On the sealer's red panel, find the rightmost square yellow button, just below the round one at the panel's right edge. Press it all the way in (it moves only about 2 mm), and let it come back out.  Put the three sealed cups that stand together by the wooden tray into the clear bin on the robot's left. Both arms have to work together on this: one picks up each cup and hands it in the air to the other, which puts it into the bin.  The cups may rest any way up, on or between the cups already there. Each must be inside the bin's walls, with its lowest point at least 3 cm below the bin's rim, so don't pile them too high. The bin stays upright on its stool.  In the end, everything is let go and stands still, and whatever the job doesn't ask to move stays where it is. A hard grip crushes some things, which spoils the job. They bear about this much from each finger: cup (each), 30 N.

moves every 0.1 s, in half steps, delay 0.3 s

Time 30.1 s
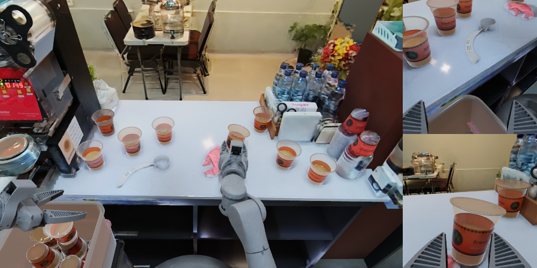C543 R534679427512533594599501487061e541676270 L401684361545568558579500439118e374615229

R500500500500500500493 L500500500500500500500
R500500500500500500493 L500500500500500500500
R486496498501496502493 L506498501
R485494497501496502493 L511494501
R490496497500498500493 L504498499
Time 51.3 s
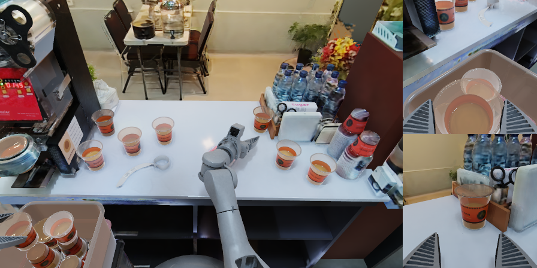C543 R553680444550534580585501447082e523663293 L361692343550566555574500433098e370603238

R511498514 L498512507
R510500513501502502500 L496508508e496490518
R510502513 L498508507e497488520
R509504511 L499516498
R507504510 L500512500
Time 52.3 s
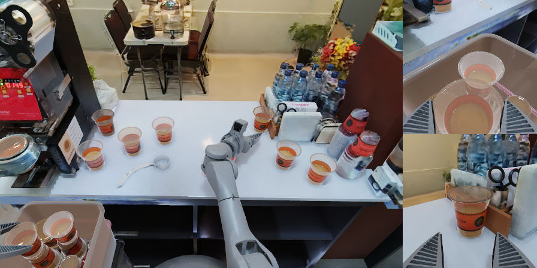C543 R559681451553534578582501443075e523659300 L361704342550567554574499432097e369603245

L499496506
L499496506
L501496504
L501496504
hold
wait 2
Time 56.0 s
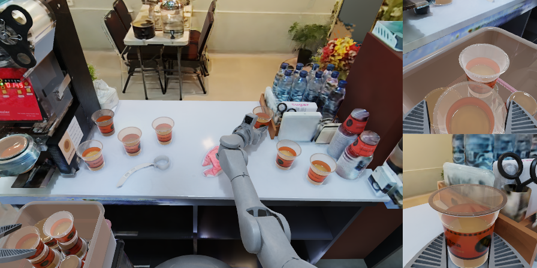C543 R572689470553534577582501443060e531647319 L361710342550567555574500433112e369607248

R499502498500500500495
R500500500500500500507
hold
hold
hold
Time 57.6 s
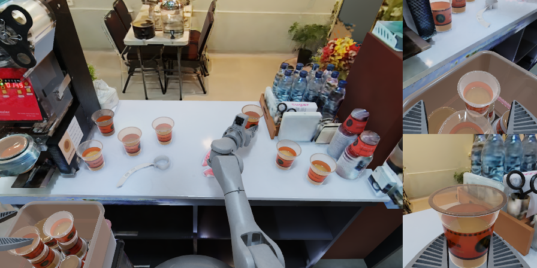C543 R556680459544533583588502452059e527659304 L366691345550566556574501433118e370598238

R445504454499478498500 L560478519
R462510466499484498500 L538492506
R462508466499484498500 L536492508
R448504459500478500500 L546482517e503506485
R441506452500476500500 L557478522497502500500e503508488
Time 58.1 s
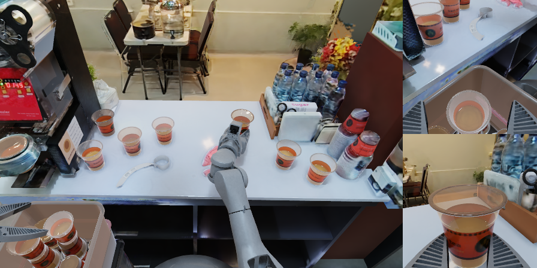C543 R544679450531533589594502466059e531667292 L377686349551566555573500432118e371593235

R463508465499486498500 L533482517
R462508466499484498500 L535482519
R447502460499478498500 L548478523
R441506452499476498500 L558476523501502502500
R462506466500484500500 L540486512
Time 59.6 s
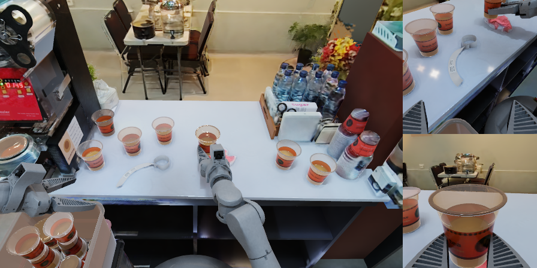C543 R508679423484532593599502516058e548677269 L413672363552567553571500430118e370593237

R438504452500476500500 L560474525501504502500
R460502468500484500500 L541484517
R461500469500484500500 L541482517
R445498459500478500500 L550478522
R439498454500476500500 L560474525
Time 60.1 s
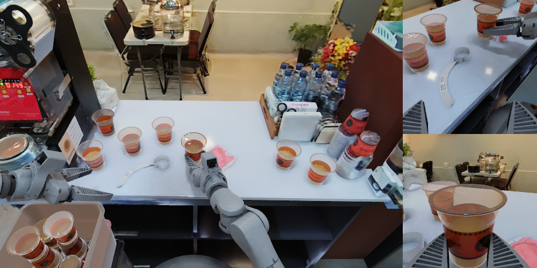C543 R496680413469532589595502532058e555678265 L425667368553568551570500429118e369591243

R460500468500484500500 L541482517498502501500
R460502468500484500500 L541482517
R447500457502480499500 L548478523500502503500
R439498451502476499500 L558476526
R460496471500484500500 L539484518
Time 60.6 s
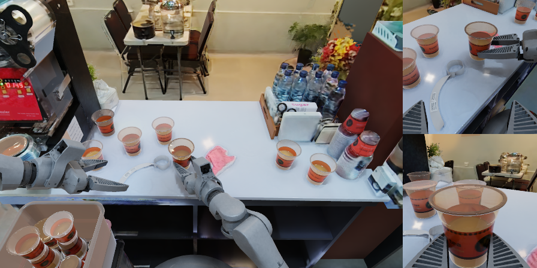C543 R484680405455532583588502547058e560677264 L437662373553568551570499428118e369590251

R464494477501486502500e504500502 L531492517
R460494471503484500500 L530496520
R464498472502486499500 L532498518
R473498478502490499500 L525500513
R478494484502490499500 L521494514501502502500
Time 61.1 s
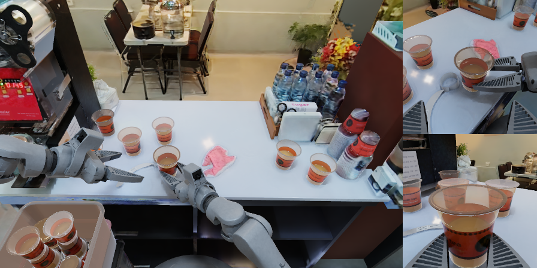C543 R472680395442532575579502561058e563677264 L448658378553568550569499428118e370588260

R483494491502492499500 L513476520e500532526
R485494491500494500500 L510462530507502502500e500524523
R484498489 L509460531508502501500e500514520
R487498490500496500500 L508460530510500503500
R488498491500494500500 L506476518507500502500
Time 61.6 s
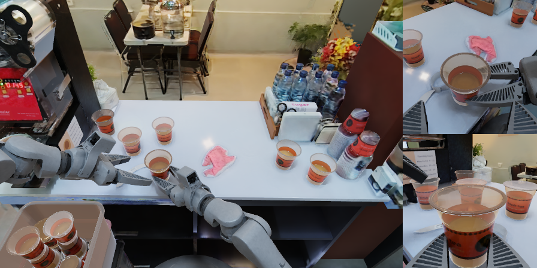C543 R467679391436532570574501567058e565677265 L454663378554570547568496427118e371591266

R490498493 L505486514
R491498495502496499500 L505498509
R488498494 L505492509
R493496498 L502492506
R498496501 L501496502
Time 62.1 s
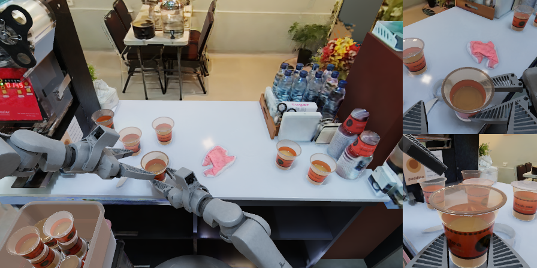C543 R464680389434532568572501570058e566677266 L456660382553569549568499427118e371593269

hold
hold
hold
hold
hold
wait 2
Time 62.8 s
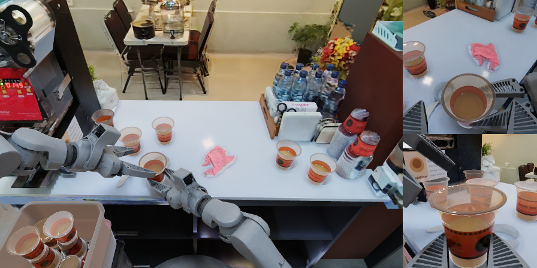C543 R463679388433532567571501570058e566677266 L456659383553568550568500427118e371593270

hold
L504506505
L509510508
L516506521
L521504527
L516488528507500500500
L515482529509500498500e498520517
L514496522e497536520
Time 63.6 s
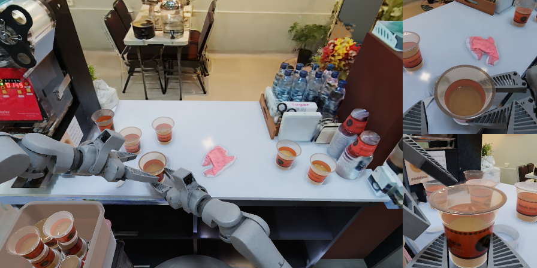C543 R463679388433532567571501570058e566677266 L458666383553570547568498427118e371595273

L512498519
L509496515
L505498514e501550517
L503500510e502560516
L514502505
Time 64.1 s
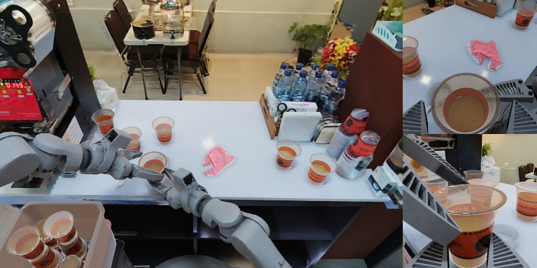C543 R463679388433532567571501570058e566677266 L462667387554569549568499427118e370600278

L512502506
L505504509
L500502510e503524510
L499500506500500500495e503522508
L504498502499500498495
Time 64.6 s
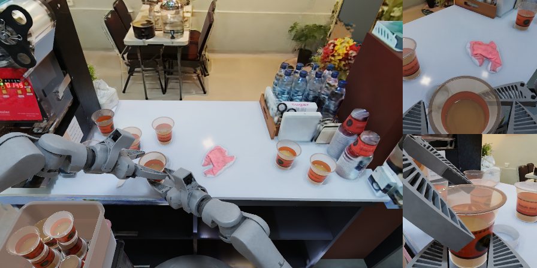C543 R463679388433532567571501570058e566677266 L464668389554568549568499427118e371608281

L498498504500500500493
L498498504501500502493
L498500504501500502493
L498500501500500500493
L500500500500500500493
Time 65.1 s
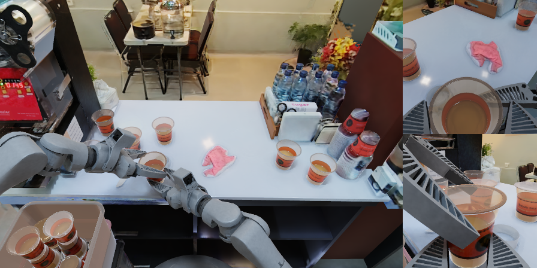C543 R463679388433532567571501570058e566677266 L464668389554569549568499427110e371611282

L500500500500500500493
L500500500502500499493
L500500500502500499493
L502500499500500500493
L502500499500500500495
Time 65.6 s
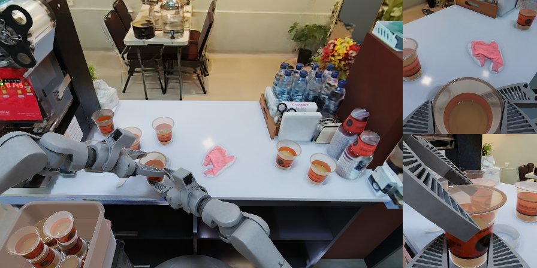C543 R463679388433532567571501570058e566677266 L463668390553569550568500427098e371611282

L500500500500500500495
L500500500500500500507
hold
hold
hold
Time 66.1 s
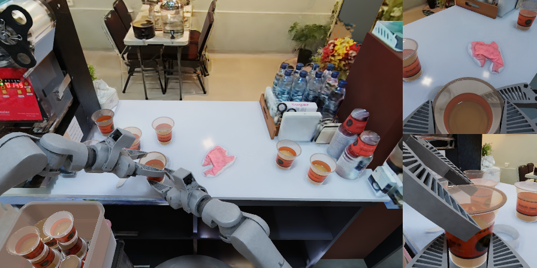C543 R463679388433532567571501570058e566677266 L463668390553568550568500427098e371611282

R500500500501498502529
R500500500501498502529
R503506500499500498516
R503504500
hold
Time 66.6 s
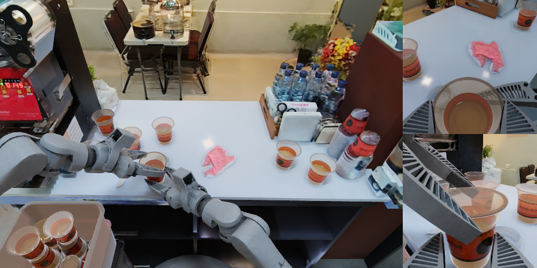C543 R462679388433531567571501571077e566677266 L463669390553568550568500427098e371611282

hold
hold
R510500490
R521500479
R539504465
R553504457
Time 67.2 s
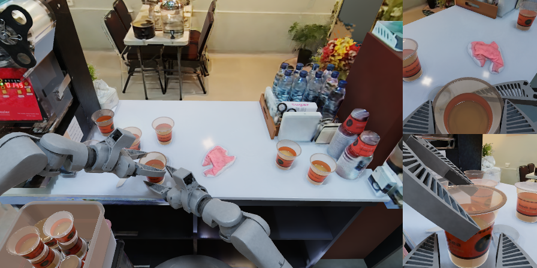C543 R463679388433532567571500571086e567677266 L463668390553568550568500427098e371611282

R542508460
R547508466 L491500492500498500500
R560504474 L482502483500496500500
R556506474 L479508483
R553506477 L467516467497492500500e495518451
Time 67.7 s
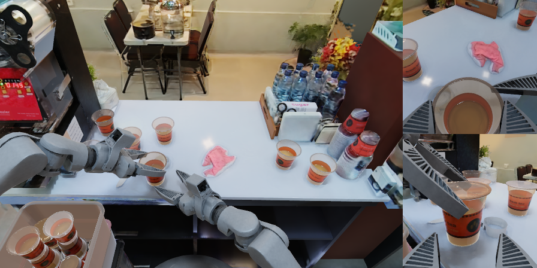C543 R474678382433532567571500570086e575675258 L463668390553568550568500427098e371611281

R558502480 L451512457499490498500e496534430
R553502484 L453534445494490499500
R536506485 L455540441492490499500
R523506487 L450526445496488498500
R520504490 L446522446497488500500e504518414
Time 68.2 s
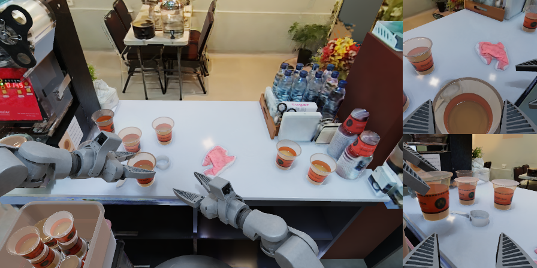C543 R490676378433531567571500570086e584670249 L454666385550567555573502432098e370613269

R512502493 L469522460496494498500e499490440
R501504494 L471524459496494498500
R496502495e492502493 L453514455499490498500
R498502497 L444516450497488500500e512502415
R500506497 L466516466497492500500e504482444
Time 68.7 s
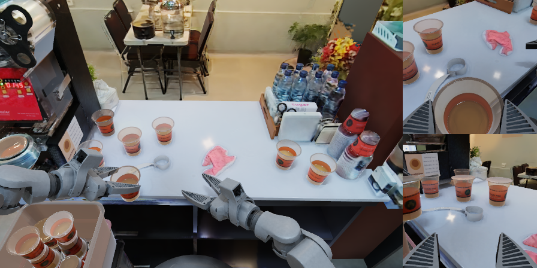C543 R496676377433532567571500571086e588668246 L443669374546567558578501438097e370619252

R503508498 L469518463497492500500
R502506499 L454510457499490498500
L442512451499488498500
L464512467499492498500e514480443
L464510470499492498500e516472442
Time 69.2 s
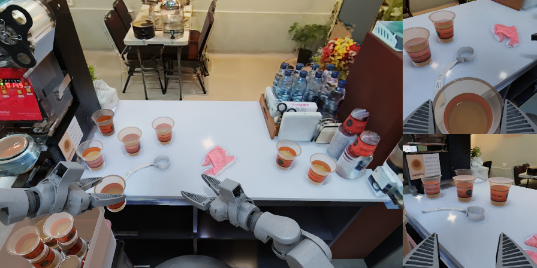C543 R495676377433532567571501571086e587668245 L432670364541567562583501444097e373619236

L451510459500490500500
L441512450500488500500
L464508467499492498500
L461508469499490498500
L448504462500488500500
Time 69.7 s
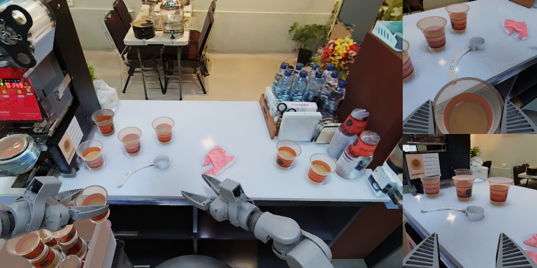C543 R496676377433532567571500571086e587668245 L420672355536567565587500451097e379617220

L439508454500488500500e546478435
L463506468500492500500
L460514468500492500500
L449518461501492502500
L441522457500492500500
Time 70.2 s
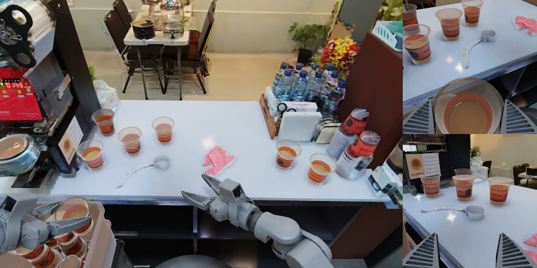C543 R496677377433532567571501571086e587668245 L409673346531567568591499459097e387615206

L448536459500494500500
L454550463
L459550466
L470556478
L481566485
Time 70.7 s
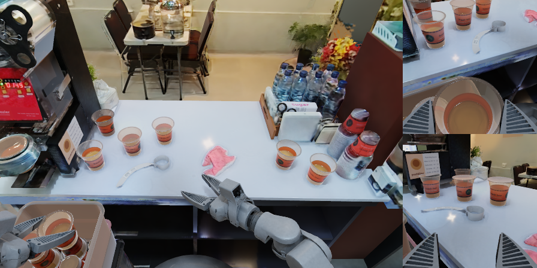C543 R496677377433532567571501571086e587668245 L398679337528566570593500463097e395612198

L486566488
L488560494
L492550499
L492538503
L494530502
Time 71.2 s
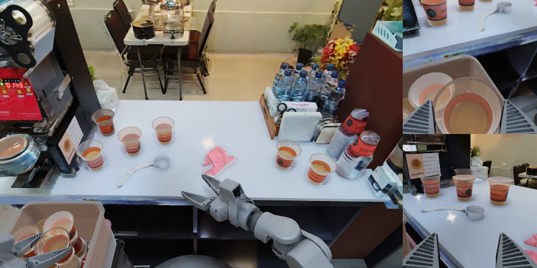C543 R496677377433532567571501571086e587668245 L394695332528566569593499463097e397614197

L494526502
L494518502
L494514502
L494514502
L496512501
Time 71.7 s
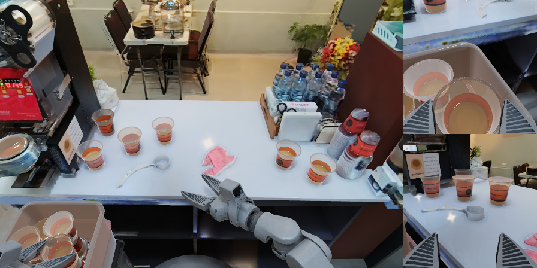C543 R496677377433532567571501571086e587668245 L393705332528566569593499464097e397618198

L496510501
L496510501
L494512502
L494510502
L496504501
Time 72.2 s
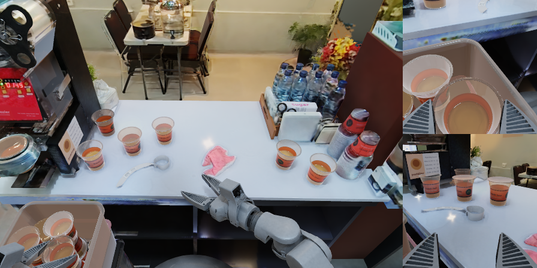C543 R496677377433532567571501571086e587668245 L393708332528566570593499464097e396619199

L496502501
L496502501
L496500501
L496500501
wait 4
L500500500500498500516
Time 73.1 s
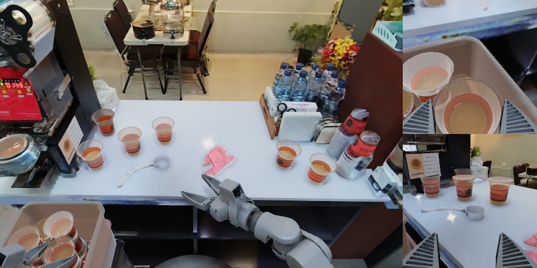C543 R496677377433532567571501571086e587668245 L393709333527566570593500464097e396620199

L500500500500498500516
L500502497499500498510
hold
hold
hold
hold
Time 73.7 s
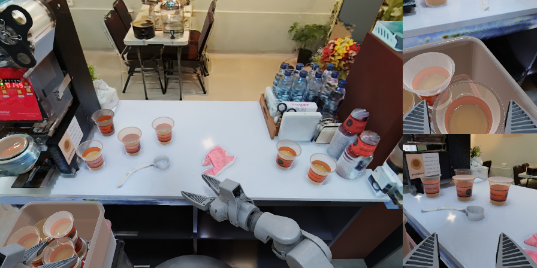C543 R496677377433532567571501571086e587668245 L392709333527566570593500464111e396620199

L502482499
L500466497
L500440493
L499418488
L502412486
L501414484
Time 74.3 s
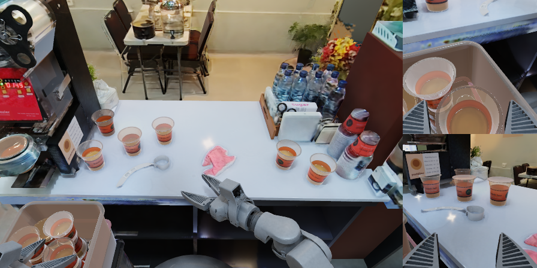C543 R496677377433532567571501571086e587668245 L392704333527566570593500464112e397617198

L500438487
L503462490
L504482495
L502496496
hold
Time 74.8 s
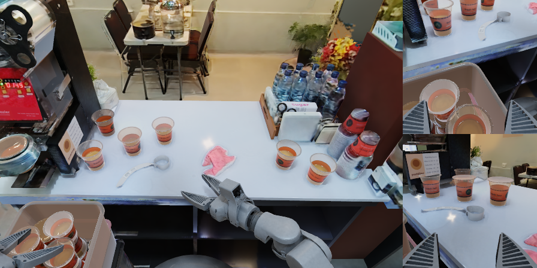C543 R496677377433532567571501571086e587668245 L391683331527566570593500464112e399610194

hold
hold
hold
hold
hold
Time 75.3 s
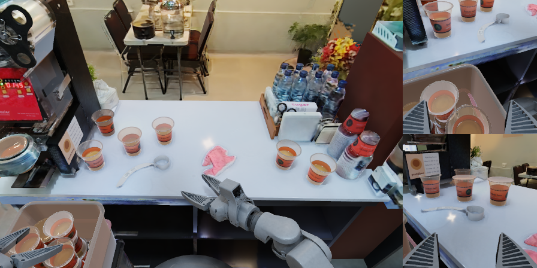C543 R496677377433532567571501571086e587668245 L392682330527566570593500464112e399609194

hold
hold
hold
hold
hold
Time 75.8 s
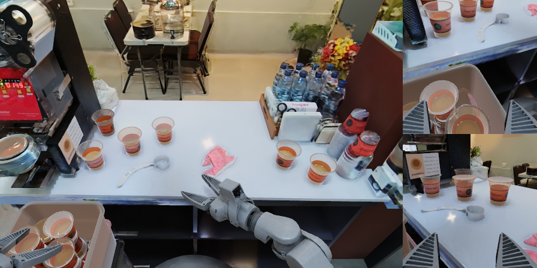C543 R496677377433532567571501571086e587668245 L392682330527566570593499464112e399609194

hold
hold
